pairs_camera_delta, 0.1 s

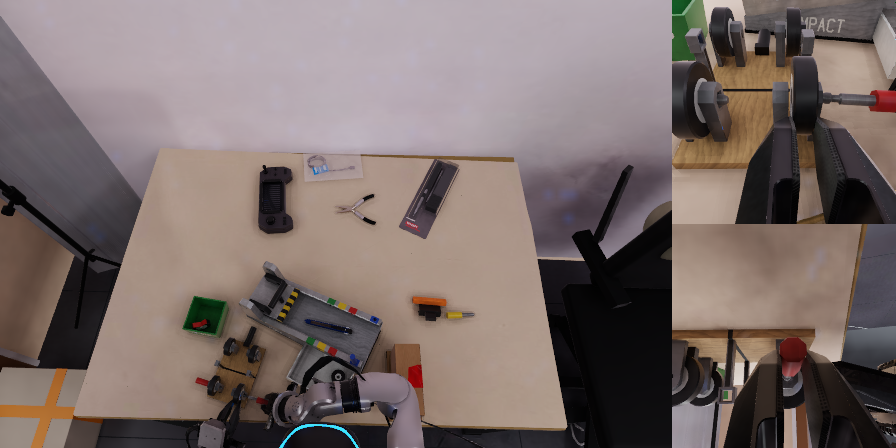R -162 411 982, -60 21 77, -30 84 -46, 12. L -233 417 984, 29 -68 67, 95 26 -15, 12. Camera 1099, -1 -48 -88

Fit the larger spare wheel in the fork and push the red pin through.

R: position x=+0 y=+0 z=+0 rotation rx=+0.0 ry=+0.1 rz=+0.0 grip=-12 | L: position x=-2 y=+1 z=+3 rotation rx=-0.2 ry=-0.6 rz=-0.3 grip=-12
